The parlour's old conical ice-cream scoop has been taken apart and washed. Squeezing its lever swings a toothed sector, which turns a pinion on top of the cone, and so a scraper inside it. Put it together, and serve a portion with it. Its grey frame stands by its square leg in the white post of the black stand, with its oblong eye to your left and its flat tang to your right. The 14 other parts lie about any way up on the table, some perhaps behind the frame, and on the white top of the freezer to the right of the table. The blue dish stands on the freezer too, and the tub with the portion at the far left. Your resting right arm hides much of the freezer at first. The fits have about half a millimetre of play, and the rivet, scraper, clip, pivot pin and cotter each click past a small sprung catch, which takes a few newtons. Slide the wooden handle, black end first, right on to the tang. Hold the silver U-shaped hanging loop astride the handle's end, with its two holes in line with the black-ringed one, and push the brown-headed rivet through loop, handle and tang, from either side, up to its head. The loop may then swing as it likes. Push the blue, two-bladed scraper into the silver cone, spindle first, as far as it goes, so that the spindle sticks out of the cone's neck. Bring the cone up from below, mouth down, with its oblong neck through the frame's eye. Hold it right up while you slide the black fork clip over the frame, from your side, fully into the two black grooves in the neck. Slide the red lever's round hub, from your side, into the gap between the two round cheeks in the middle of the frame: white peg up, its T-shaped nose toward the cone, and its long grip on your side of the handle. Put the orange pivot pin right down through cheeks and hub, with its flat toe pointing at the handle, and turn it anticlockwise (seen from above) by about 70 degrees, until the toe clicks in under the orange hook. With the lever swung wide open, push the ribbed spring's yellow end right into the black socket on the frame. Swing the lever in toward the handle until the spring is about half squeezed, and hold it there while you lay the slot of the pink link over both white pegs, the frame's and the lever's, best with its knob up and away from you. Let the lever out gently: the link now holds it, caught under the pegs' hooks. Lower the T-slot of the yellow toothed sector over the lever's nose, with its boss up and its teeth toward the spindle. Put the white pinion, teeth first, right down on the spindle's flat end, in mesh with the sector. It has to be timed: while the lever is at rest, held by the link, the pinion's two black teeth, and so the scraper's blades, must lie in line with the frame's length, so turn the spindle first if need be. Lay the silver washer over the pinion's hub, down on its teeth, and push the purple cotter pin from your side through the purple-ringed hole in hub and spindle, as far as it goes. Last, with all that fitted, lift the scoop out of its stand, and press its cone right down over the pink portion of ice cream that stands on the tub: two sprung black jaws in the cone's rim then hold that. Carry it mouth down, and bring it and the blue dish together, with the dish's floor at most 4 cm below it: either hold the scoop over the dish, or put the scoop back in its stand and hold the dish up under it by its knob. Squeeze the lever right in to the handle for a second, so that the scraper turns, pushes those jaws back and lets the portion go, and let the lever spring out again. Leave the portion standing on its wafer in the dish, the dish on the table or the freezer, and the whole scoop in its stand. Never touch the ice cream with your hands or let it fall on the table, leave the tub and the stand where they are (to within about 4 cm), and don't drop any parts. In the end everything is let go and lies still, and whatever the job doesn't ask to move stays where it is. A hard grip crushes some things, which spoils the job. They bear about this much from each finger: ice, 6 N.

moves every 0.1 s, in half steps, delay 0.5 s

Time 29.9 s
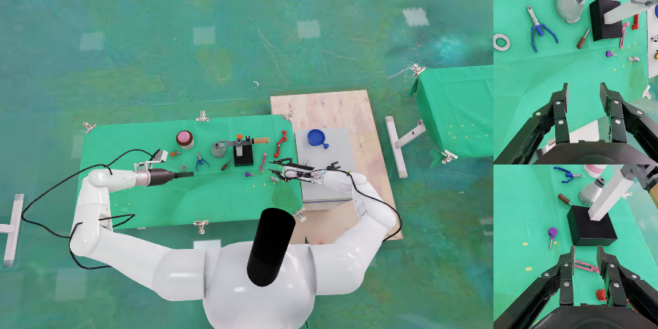C572 R527817352424554535515462591030e609727274 L432798336554580527584446493043e384702259

R501502496
hold
hold
hold
hold
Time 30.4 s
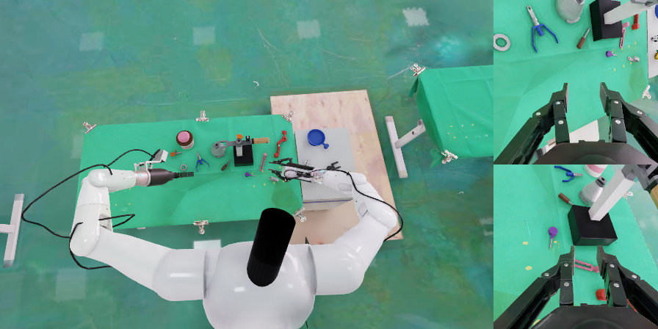C572 R528816352424555536515462591030e610726274 L432798336554580527584446493043e384702259

R502506495507488491500
R503512490514476480500
R504512494515472478500
R504510494517472477500
R506512492518472479500
R506510492516470479500
R508512493514472480500
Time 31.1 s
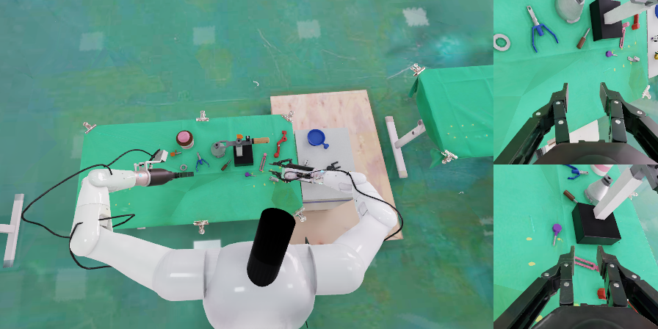C572 R528819349425558531505458590030e610725276 L432798336554580527584446493043e384702259

R504510494516470479500
R506512492516470479500
R505510496517470481500
R505510496517468481500
R504510494515468482500
